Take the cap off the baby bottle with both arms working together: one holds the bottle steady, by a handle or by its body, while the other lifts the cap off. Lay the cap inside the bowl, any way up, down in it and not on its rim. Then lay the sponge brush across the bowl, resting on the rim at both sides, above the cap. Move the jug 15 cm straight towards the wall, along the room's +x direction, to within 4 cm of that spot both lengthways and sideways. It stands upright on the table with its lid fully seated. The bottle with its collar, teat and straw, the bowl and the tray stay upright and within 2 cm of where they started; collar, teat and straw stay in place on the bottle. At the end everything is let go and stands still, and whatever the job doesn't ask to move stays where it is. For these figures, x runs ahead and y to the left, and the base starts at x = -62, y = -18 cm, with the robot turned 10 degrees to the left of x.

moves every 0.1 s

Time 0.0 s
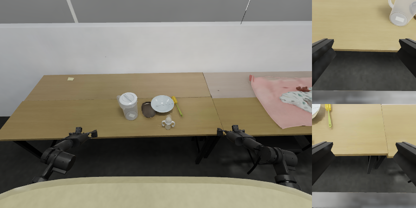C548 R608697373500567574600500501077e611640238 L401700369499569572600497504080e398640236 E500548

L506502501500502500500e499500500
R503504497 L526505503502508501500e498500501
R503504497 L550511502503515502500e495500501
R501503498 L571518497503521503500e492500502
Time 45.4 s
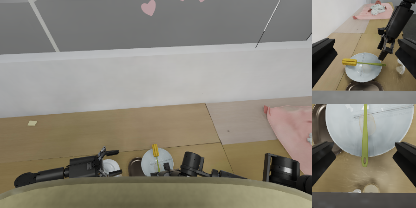C548 R507722316479592534597515520075e593630271 L458673313590532530528509405077e373634219 E500548

L447521480492501515500e500496487
L449522480491500515500e500496489
L453521481491499514500e500497490
L461519483492498511500e500497491
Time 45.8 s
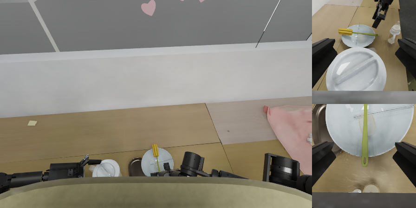C548 R507722316479592534597515520075e593630271 L439681306582551525527503404077e373632214 E500548

L470514487494497508500e501498493
L483508492496498505500e501499496
L494503497e500500499
hold
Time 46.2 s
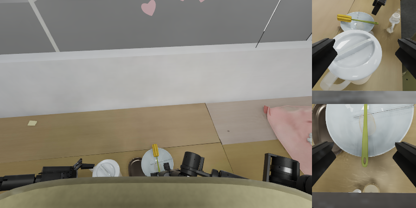C548 R507722316479592534597515520075e593630271 L431685302577559524530500405077e373632212 E500548

hold
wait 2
L496504502e498501503
L488513506500501501500e495501509
L477522511e491502518
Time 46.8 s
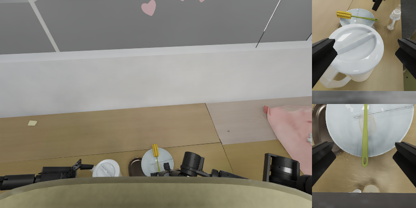C548 R507722316479592534597515520075e593630271 L427689303576560523529499404077e372632215 E500548

L468528514499501501500e487501524
L462531516e485500528
L458528519499499500500e485499529
L458523518500498500500e485498528
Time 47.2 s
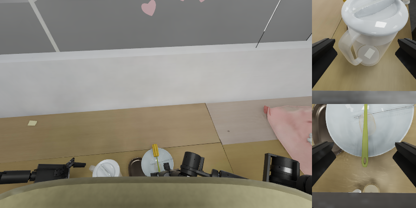C548 R507721316479592534597515520075e593630271 L410701310576561522529499404077e366632226 E500548

L463518516500497500500e487497524
L471513513500497499500e490497519
L482507508e494498512
L494502503e498499504
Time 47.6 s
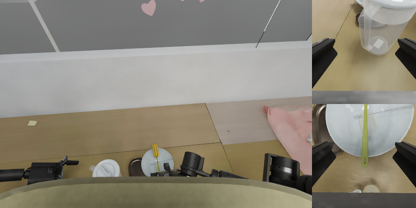C548 R507721316479592534597515520076e593630271 L400706314576561524531499405077e362630233 E500548

hold
hold
hold
hold
L504504502500499500469
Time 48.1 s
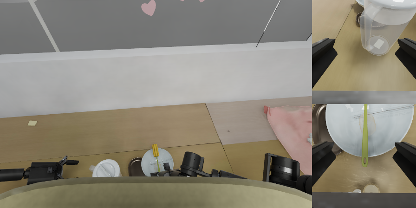C548 R507722316479592534597515520076e593630271 L400706315576560525532499405074e363630233 E500548

L508508503500498500469
L510510503500498500477
L510510503
L510509503500499500507
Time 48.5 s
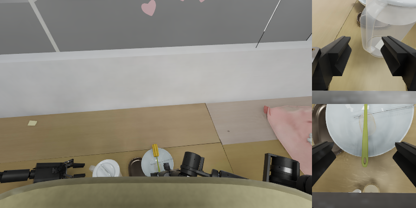C548 R507722316479592534597515520076e593630271 L404709316575561527534499406044e365632233 E500548

L510509503
L510509503
L510508504
L509507504
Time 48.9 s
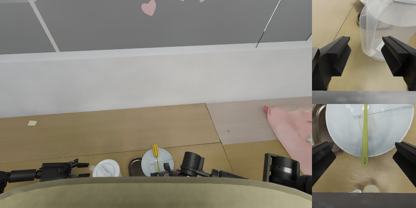C548 R507722316479592534597515520076e593630271 L408713318575561527535499406044e368633234 E500548

L508507503
L507507503
L505505502
L505504502
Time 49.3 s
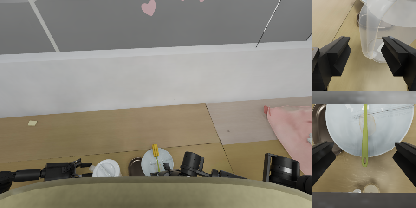C548 R507722316479592534597515520076e593630271 L411715319575561527535499406044e369634236 E500548

L505504502
L505504502
L504504501
L503503501
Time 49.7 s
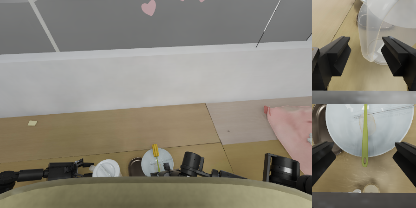C548 R507722316479592534597515520076e593630271 L413717319575561527535499406044e371634236 E500548

L501501501501500500460
L500501500501500500460
L500501500500500500467
L500501500500500501480
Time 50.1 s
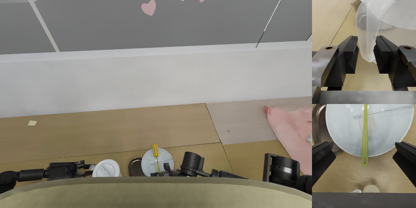C548 R507722316479592534597515520076e593630271 L413717320575560527535500406022e371634237 E500548

L500501500500500501480
L500500500500500500480
L500495500
L500489500
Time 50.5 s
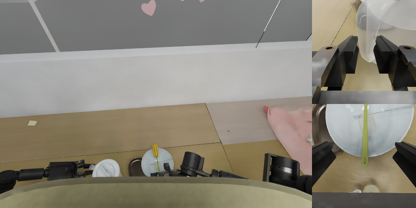C548 R507722316479592534597515520076e593630271 L413715320575561528534500406022e371634236 E500548

L500487499
L501488499
L500494500
hold
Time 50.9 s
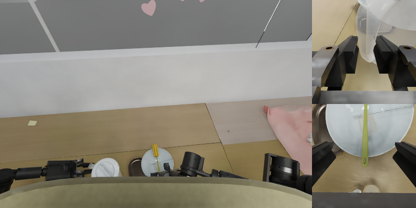C548 R507722316479592534597515520076e593630271 L413712320575561527534500406022e370634234 E500548

hold
hold
hold
hold
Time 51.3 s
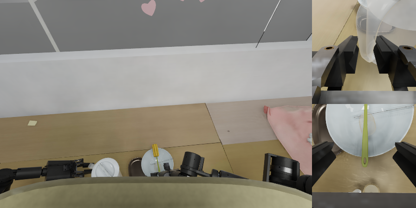C548 R507722316479592534597515520076e593630271 L413711320575561527535500406022e370634234 E500548

hold
hold
L501500506
L501500512
L500500514
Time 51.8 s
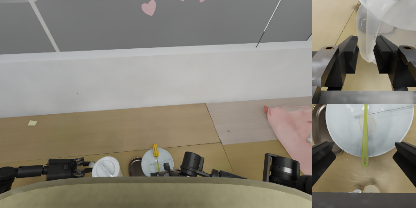C548 R507722316479592534597515520076e593630271 L413712322575561527535499406022e370634237 E500548

L500499514500499500490
L501499514
L501499514500499500490
L500499515
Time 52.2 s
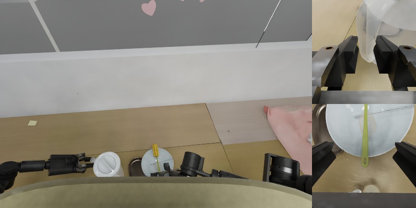C548 R507722316479592534597515520076e593630271 L413711328574561528536499407022e370634241 E500548

L500500510
L500500509500499500490
L500500512
L501500514500499500490
